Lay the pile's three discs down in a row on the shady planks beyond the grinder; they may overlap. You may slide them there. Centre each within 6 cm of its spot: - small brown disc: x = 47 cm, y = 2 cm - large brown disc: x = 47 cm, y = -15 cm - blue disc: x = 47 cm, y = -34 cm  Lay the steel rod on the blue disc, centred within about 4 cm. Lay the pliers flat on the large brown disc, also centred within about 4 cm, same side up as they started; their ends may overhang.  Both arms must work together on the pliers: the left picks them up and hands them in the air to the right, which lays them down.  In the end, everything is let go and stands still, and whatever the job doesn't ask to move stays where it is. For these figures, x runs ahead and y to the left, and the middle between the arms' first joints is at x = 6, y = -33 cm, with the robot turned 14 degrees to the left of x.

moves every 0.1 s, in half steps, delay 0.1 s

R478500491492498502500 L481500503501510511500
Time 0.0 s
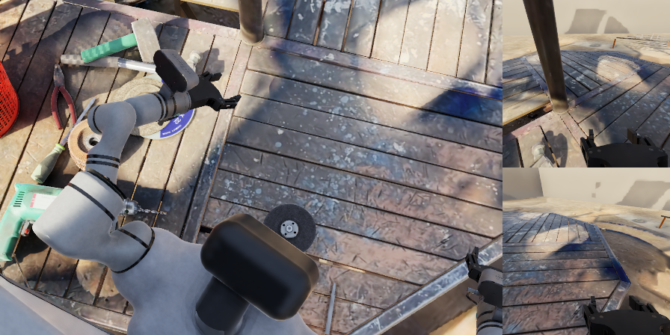C569 R620807322530559575594498465064e548770237 L486809417563558552563500423065e428770324

R453502484485498506500 L462502509503522523500
R444504479482496505500 L453500513503526528500
R443506478482496505500e499492462 L453498513503526528500e443464559
R446506478482498505500e507488456 L455498512503526528500e450462555
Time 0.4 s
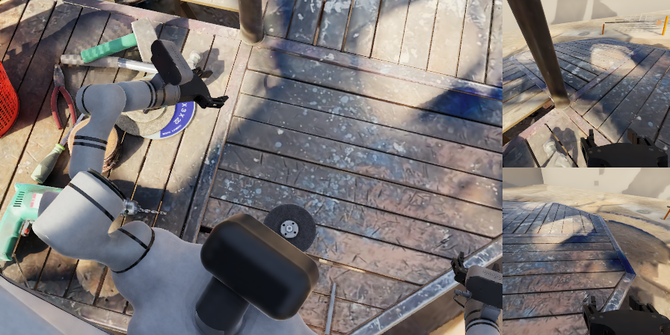C569 R610808320526567570594498467064e547770236 L479809418560567543550510414065e421766332

R453506470480496501500 L450500512504526529500
R450504474481496503465 L453500513503526528500
R447506476482496505465 L453500513503526528500
R446506478482496505477e515490481 L453500513505526527500
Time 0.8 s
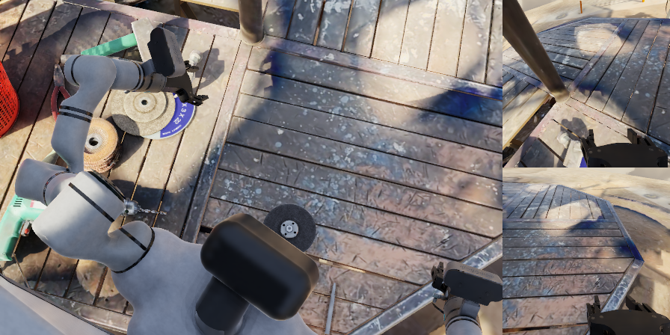C569 R599808315522576561595497470043e547768231 L469810420553578534530521407065e414758342

R446506478482498505494e523488479 L455502512503526528500
R453506475480496501500 L455502512503524528500
R451508476481496503500 L453500513503526528500
R448506482482496505500 L450504512503524528500
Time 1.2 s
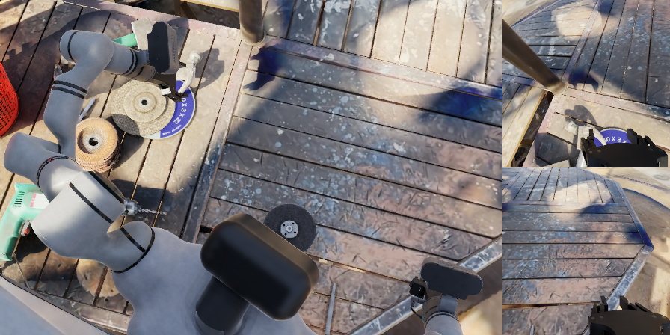C569 R588810310518585550596497472029e550767230 L459811422542587527506527404065e411751351

R445506481482496505500e524496508 L453502513503524528500
R446506483484496504500e528494506 L453504513503526528500
R453508479483496502500 L454504515503524528500
R450508481484496504500 L453506513503524528500
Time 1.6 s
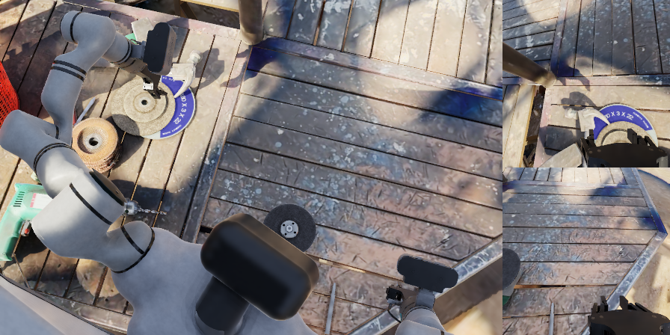C569 R576812306513591539597497474029e554767232 L449812424528593522482527406065e410745357

R448510486481494507500 L453506513503526528500
R469504493488496504500e532492515 L471502508501514515500
R492500502e528490497 L493498504
R506500499
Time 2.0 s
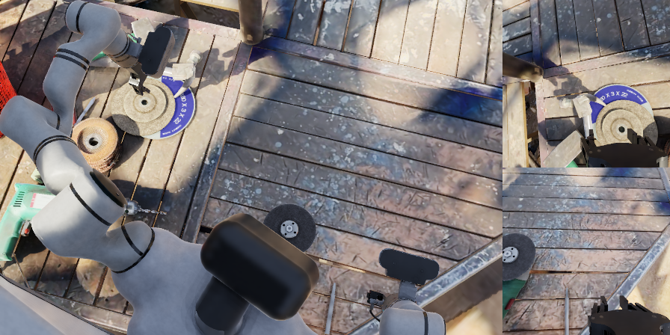C569 R568814303508595530597499477029e557767237 L442814426518596520466525409065e411741360

hold
hold
R481508494492500502500 L482504505502506512500
R459518485484498504500 L462508509504514525500
R448520486482496505500e516498530 L452510511504518529500
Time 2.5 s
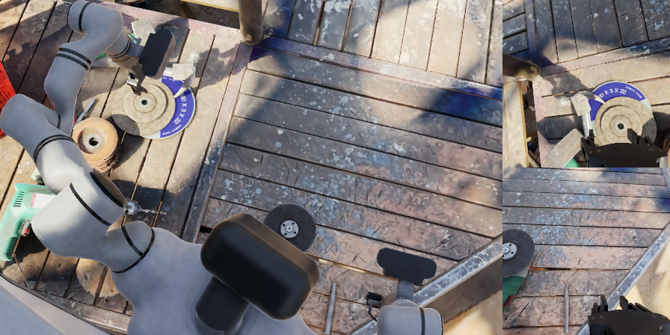C569 R566815302508596526597498477029e559767239 L439814426513597520461523411065e412740361

R448520486482496505500e521496532 L453512513502518530500
R453520484481494503500 L455514514502518530500
R451520485480496506500 L458516515504518529500
R453518488485498506500e508498532 L462518513505516527500
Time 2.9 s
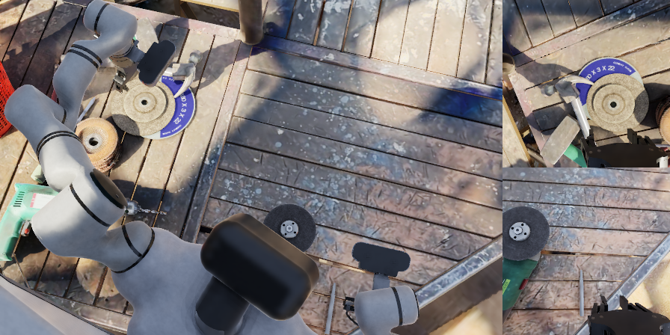C569 R555820298504599512598499480029e560767246 L430817428494597521445515418065e413739363

R460516492490498503500e516494521 L471518508502514521500
R471514492492496502500 L477516507502510517500
R484506495 L488510504501506511500
R485504497496500502500e519492510 L492510502500506509500
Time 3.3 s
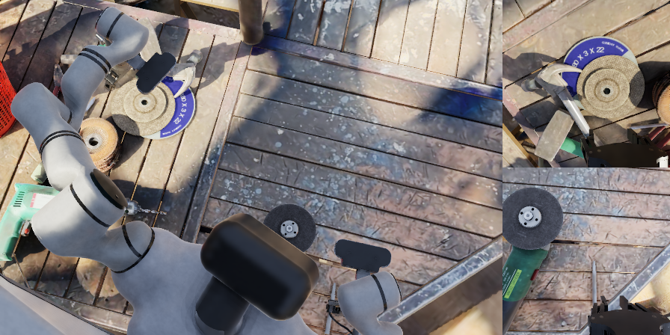C569 R548823296501600505598500481029e561767250 L423820430481595524437507423065e415740363

R482506496e526488511 L491510505500506509500
R488506495497498499500 L490510503502504508500
R491506496 L493508504502504508500
R487506497496500502500e520490512 L492510502501506506500
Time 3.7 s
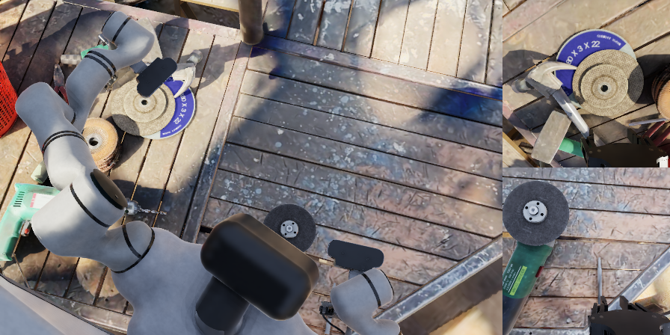C569 R544824295501600503598500481029e564766252 L421822431476594526434504425065e416741364

R485506497e527486517 L493510504501506506500
R492504497497496499500 L490510503500504509500
R495502498 L494506501499502507500
R496502500
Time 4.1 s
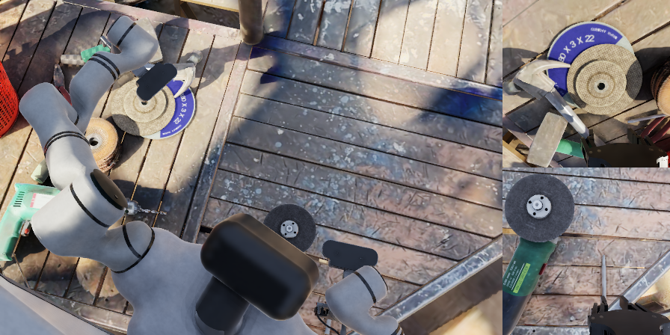C569 R542825294500600501598500481029e567764254 L420824431472592527431500427065e417741364

Re514492506
Re514492506
hold
hold
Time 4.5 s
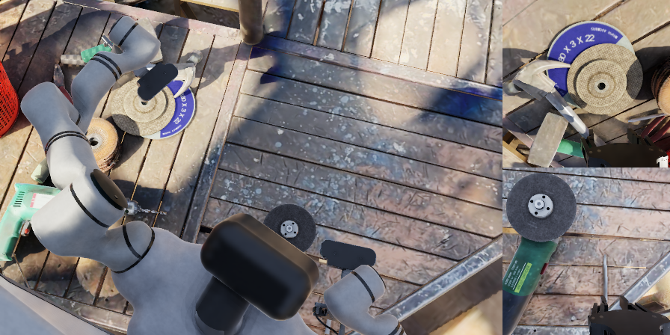C569 R542825294500600501598500481029e568763254 L420824431472592527431500428065e418742364

hold
R505526513510500497500 L491528500503506501500
R508552528521498496500 L483556502503512501500
R508538516512500498500 L481546494499506503500
R510536511508502498500 L486540503
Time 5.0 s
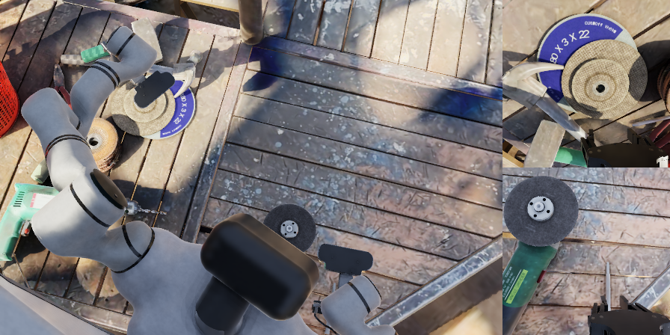C569 R542831298501600509598500483029e568763249 L418830432472592529428500431065e418744362

R507550517510500497500 L486552512
R506542508506500499500 L490544507
R502524504 L499524507
R503514501 L512510498
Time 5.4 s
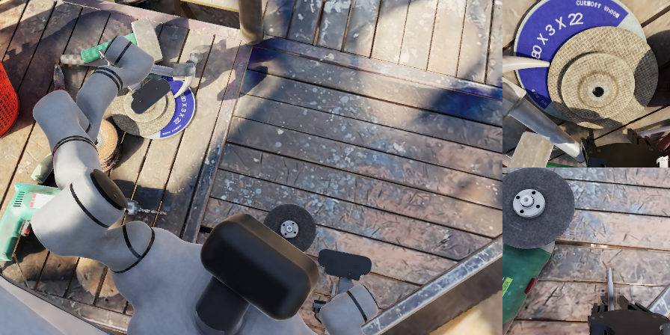C569 R543839300502599514599500483029e568763245 L414839433472591529428500431065e421746362

R500510500e510494506 L519504484
R500508500500500500493e511494508 L520502478499502498500
R502506499499500498493 L518502475
R498508501500500500489 L524504472493496495500
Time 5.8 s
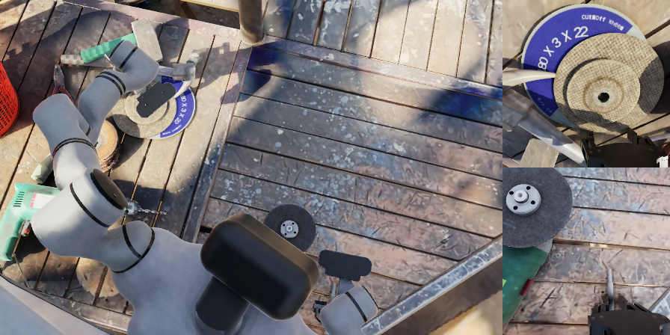C569 R544841300503599514598500482024e569763245 L418839431473591530427501431065e421747361

R496508500501500502493 L531508468488492490500
R500500500500500500500 L500500500500500500500
R500500500500500500500 L500500500500500500500
R498490501
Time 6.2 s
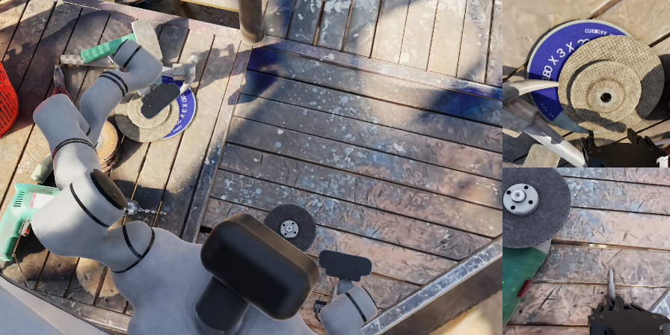C569 R544841301503599514598499482015e569763245 L420839429473592528428500430065e421747361

R496490502 L502500495
R501496502
hold
hold
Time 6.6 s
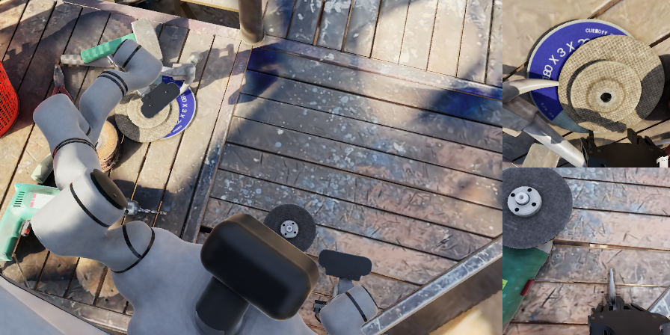C569 R544840301503599514598500483015e569763245 L421839429474593527429500430065e421747361

hold
L494500505
R501502502 L489500510500502500500
R502502499 L487500514
R502502499 L488498511
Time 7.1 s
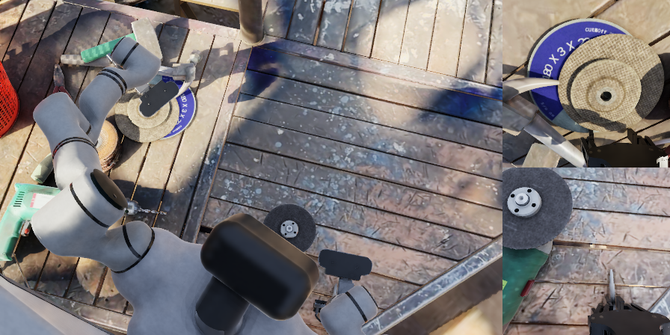C569 R544840301503599515598500482015e569763245 L420839429475593526429500430065e421747361

R500500500 L500500500500500500500
L500500500
L503502496
L507500496
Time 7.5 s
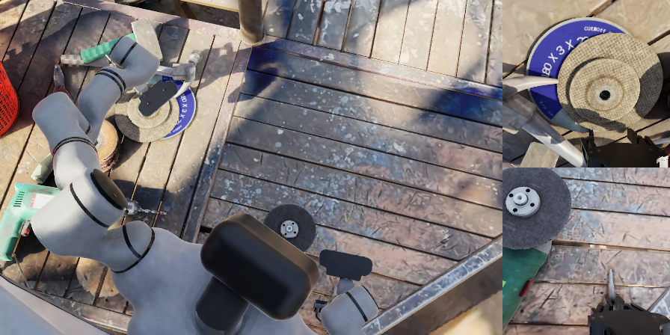C569 R544840301503599515598500482015e570762245 L420839429475593526429500430065e421746361

L503502496
hold
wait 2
L499494498
R498502501 L501488497
